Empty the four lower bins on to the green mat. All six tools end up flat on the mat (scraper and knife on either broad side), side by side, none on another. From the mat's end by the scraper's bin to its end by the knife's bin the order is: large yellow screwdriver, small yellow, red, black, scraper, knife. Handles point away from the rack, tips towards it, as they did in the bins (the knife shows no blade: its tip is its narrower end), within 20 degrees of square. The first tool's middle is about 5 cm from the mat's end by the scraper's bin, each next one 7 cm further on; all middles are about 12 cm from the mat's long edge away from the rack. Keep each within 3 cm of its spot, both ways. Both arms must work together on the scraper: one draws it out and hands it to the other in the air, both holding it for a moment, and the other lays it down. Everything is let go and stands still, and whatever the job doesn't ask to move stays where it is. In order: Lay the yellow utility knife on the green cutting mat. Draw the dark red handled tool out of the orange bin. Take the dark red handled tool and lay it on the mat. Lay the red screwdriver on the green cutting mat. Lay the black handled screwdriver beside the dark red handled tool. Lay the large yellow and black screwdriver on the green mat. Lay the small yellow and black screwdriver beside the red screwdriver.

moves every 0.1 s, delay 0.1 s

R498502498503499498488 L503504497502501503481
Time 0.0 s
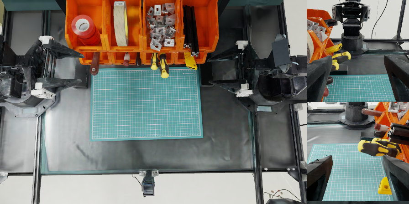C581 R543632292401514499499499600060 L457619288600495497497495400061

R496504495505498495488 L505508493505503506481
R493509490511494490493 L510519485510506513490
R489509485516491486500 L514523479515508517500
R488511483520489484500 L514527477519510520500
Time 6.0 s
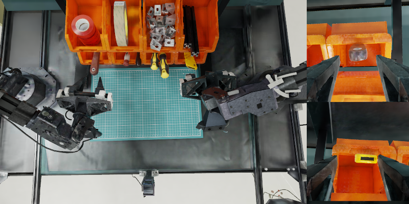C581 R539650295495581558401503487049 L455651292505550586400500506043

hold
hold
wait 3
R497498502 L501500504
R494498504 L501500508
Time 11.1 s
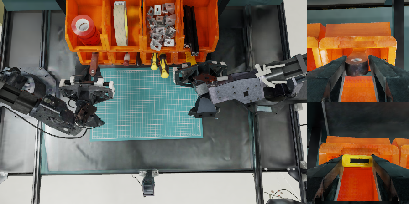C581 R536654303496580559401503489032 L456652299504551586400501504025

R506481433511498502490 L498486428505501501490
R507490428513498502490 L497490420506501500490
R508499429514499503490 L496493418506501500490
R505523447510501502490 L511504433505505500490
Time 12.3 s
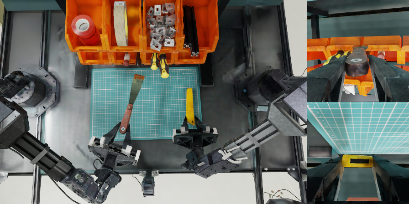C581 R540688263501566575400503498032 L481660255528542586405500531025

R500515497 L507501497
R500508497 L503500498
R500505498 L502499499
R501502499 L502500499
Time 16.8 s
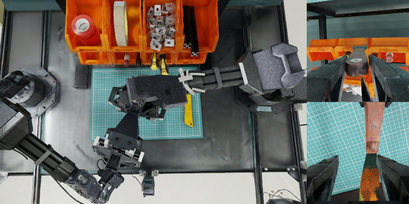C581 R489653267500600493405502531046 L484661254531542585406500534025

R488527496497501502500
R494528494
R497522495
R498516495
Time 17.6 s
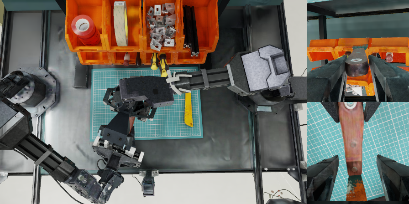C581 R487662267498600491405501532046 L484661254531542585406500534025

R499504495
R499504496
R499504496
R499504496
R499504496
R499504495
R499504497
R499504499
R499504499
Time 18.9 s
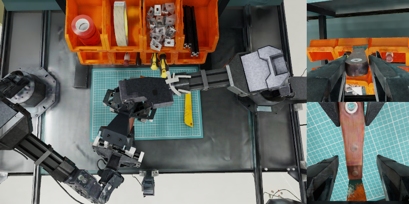C581 R486663266498600490405502532046 L484661254531542585406500534025

hold
hold
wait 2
R501499499500500500460
R503499498500500500460
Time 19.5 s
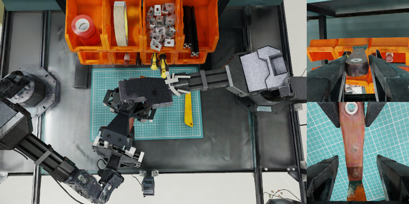C581 R486663266498599490405502532039 L484661254531542585406500534025

R503499499500500500469
R501498500500500501481
R501498500500500501481 L502498500
R501498500500500501481
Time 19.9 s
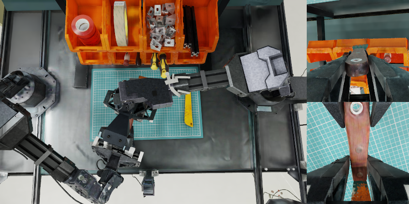C581 R487664265499599490405502532020 L483661254529543586406500533025

R501497500 L502499500
R501497501 L501498500
R501497501 L501498501
R501497501 L502498501
R501497501 L501498501
R501497501 L501497501
R501497501 L501498501
R501496501 L501497501
R501497501 L501498501
R501497501 L501498501
R501497501 L501498501501501500518
R501497501 L501498501501500500518
R501497501 L501499500500500500515
R502497501 L498501500
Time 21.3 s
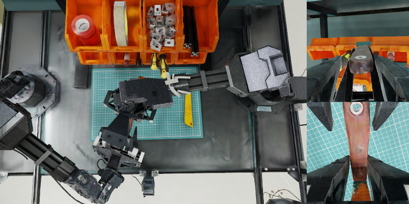C581 R487664265499599490405502532020 L484661254532541586406501534040

R502497501 L497502499
R501495501 L497502499
R501495501 L497502499
R501495501 L496499496
R501495501 L495496493
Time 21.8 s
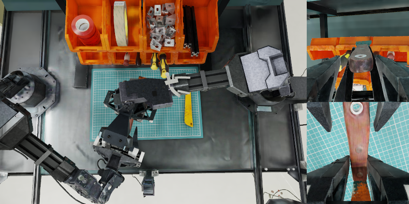C581 R487664265499599490405502532020 L484661254531541586406500534042

R506497501501499500490 L491488486
R511499501501498500490 L487482480497499501500
R524503499502494501490 L473481489488494503500
R534507499502491501490 L460481503480489504500
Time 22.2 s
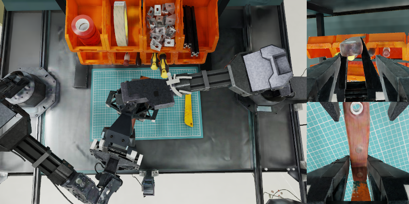C581 R489666266500600491405503530020 L481658252528544586405499531042

R549513498503487501490 L469483527477488504500
R559520497504485500490 L482488545479488504500
R559531500505484500490 L500493564482488504500
R555541502506484499490 L510494572484489503500
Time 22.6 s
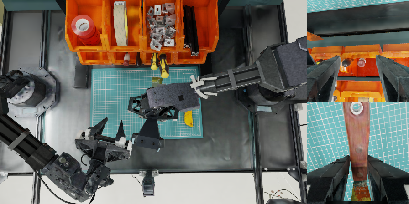C581 R506671265501600495401501514020 L473652261516564575402501519042

R544549505506487499490 L514496573485491502500
R535553506506490499490 L515496571486492502500
R521545505504494499490 L513497559488493502500
R511535503502497499490 L511498549489494501500
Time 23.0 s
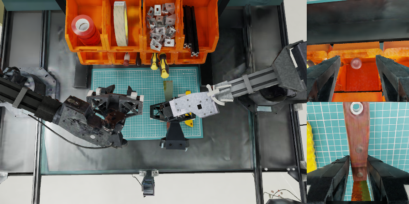C581 R521687266501600501400501499020 L479650288505576564400500508042

R505528502 L508497530491497500500
R505527502 L507497518494498499500
R505522502 L505498505496499499500
R506519502 L503498499497500499500
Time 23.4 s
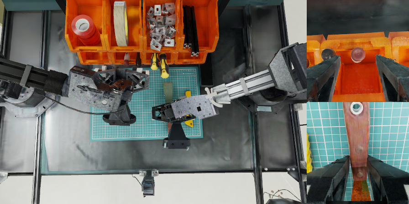C581 R521693266499600501400499498020 L482649300501581559400499503042

R506514502 L502500497
R505512502 L501500497
R505511502 L502499497
R505511502 L502499497
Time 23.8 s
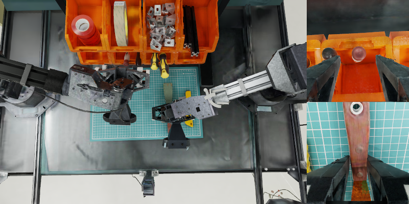C581 R521695266499600502400499498020 L482649300501581558400499503042

R505510502 L501500497
R505510502 L502500497
R505510502 L501500497
R505510502 L501500497
R505510502 L501500497
R505510502 L501500497
R505510502 L501500497
R505510502 L501499498
R505510502 L501499499
R505510502
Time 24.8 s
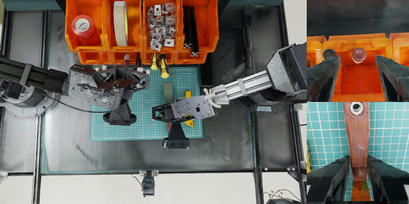C581 R521695266500600502400500498020 L482649299501582557400499503042

R504508501
R503504501
R503504501
R503504501
R503504501
R503504501
R502504501
R502503501
R502503501
R502503501501500499515 L499500503500500500490
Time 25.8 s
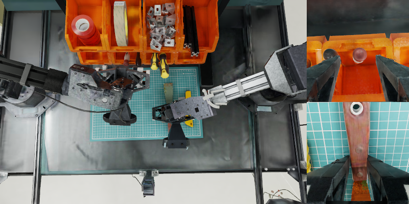C581 R522696266501600502400501498020 L482649299501582557400499503042

R502503501501500499515 L499501507500501500490
R501494500500500500512 L499508515500501500494
R500483499 L498516520
R502465499 L497518521
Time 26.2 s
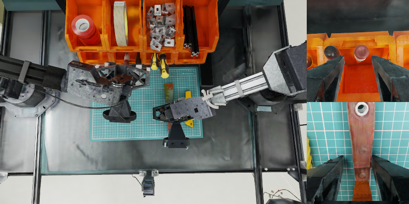C581 R523697267503600503400503497033 L483650302503583556400501504032

R503447498 L497517518
R524446499499500503500 L497513512
R545453500499500504500 L497510508
R562462501499500503500 L497507504
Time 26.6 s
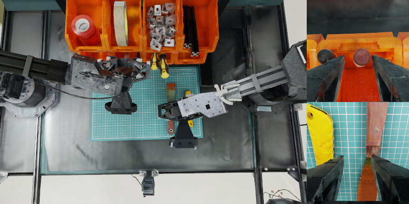C581 R530685268504600504400504497033 L483654308503583556400501504032

R568467502 L497507503
R560474503 L497506501
R552479503 L497505501
R536486502 L496505501
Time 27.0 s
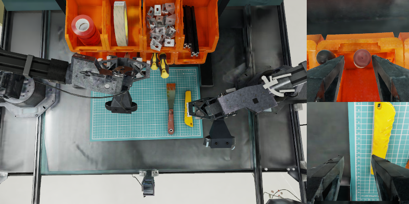C581 R554674268502600503400502497033 L483654308503583556400501504032

R523490501 L497505501
R511494500 L497505501
R504497500 L497505501
R500498499 L496505501
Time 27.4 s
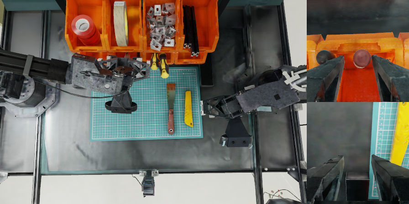C581 R560672269502600503400502496033 L483654308503583556400501504032

L496505501
R499498499 L497505501
R499498499 L497505501
R499498499 L496505501
R499498499 L496505502
R499498499 L497505501
R499498499 L497505501
R499498499 L497505501
R499499499 L497505501
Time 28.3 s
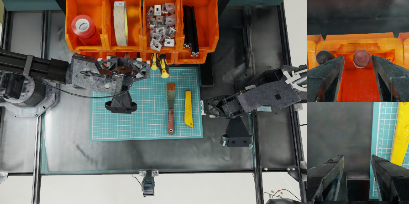C581 R560671269502600503400502497033 L483654308503583556400501504032

L497505501
R499499499 L497505501
R499499499 L497505501
R499499499 L497505501
L497505501
L497504501
L498503500
L499503501
L499503500
L499503501
L499503501
L499502501
L499502501
L499502500500500500468
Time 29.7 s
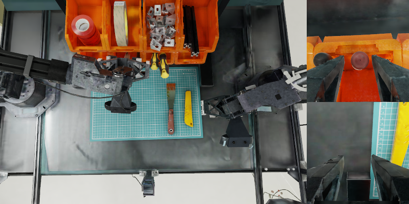C581 R560671269502600503400502497033 L482655308503583556400500504032

L499502500500500500468
L499502500500499500482
L499501500500500500484
L499501500500500500484
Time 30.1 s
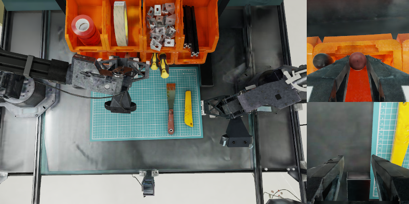C581 R560671269502600503400502497033 L482655308503582557400500505016

L499501499500500500484
L499499495
L499497490
L499491474
L501484460
L502480440500501499490
L501480428501501500490
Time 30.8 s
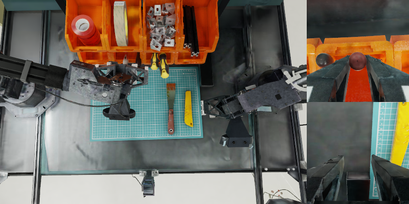C581 R560671269502600503400502497033 L481652301502582557400500503016

L500484422
L500486419502501500490
L501501430
L502515439502501500490
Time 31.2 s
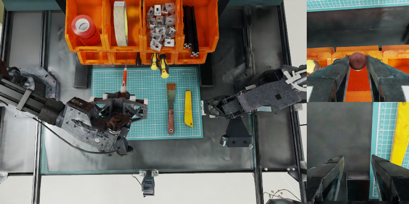C581 R560671269502600503400502497033 L480646275502581559400500504016

L504541458501502500490
L506561473
L507574482500503501490
L506579485500503502490
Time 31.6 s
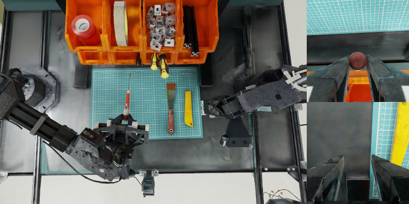C581 R560671269502600503400502497033 L482660262504580560400501505016

L504574485500503501490
L503569484500503501490
L500552484
L498539486
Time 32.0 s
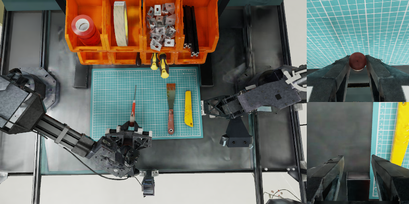C581 R560671269502600503400502497033 L485686258505581559400500507016

L498526488
L497520489
L498515491
L498512491
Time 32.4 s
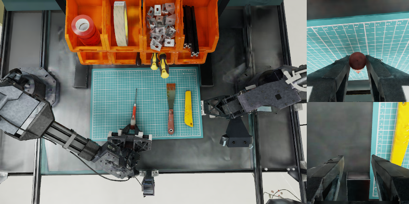C581 R560671269502600503400502497033 L485692256505580560400500508017

L499507491
L499505492
L499503492
L498503492
